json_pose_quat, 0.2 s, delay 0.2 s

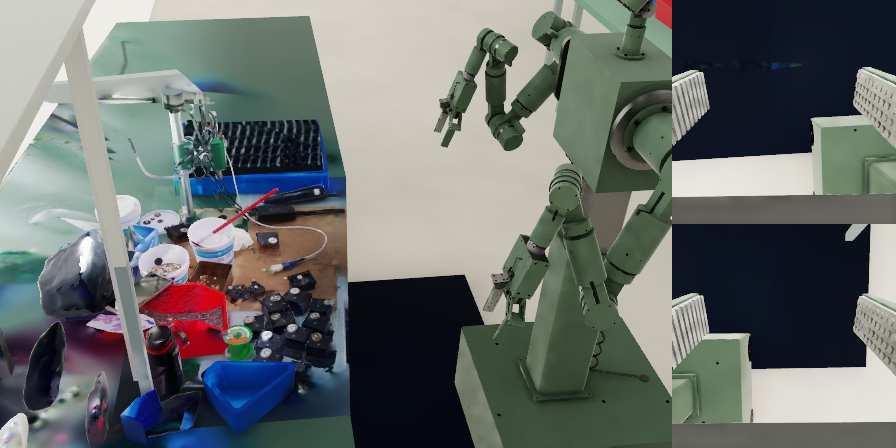R 372 -437 202, 31 -1 -95, -1 -100 1, 85. L 446 421 205, 29 -2 -96, -4 -100 1, 85. Base. Head 0 55. Camera 902 1574 1288, -8 -82 -56, -99 10 0
{"right": {"position": [0.372, -0.437, 0.202], "rotation": [0.003, 0.987, -0.003, 0.158], "gripper": 0.085}, "left": {"position": [0.446, 0.421, 0.205], "rotation": [0.008, 0.989, -0.019, 0.145], "gripper": 0.085}, "base": [0.000, 0.000, 0.000], "head": [0.000, 0.958]}

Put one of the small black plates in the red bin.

{"left": {"position": [0.446, 0.421, 0.204]}, "base": [0.011, 0.001, 0.000]}
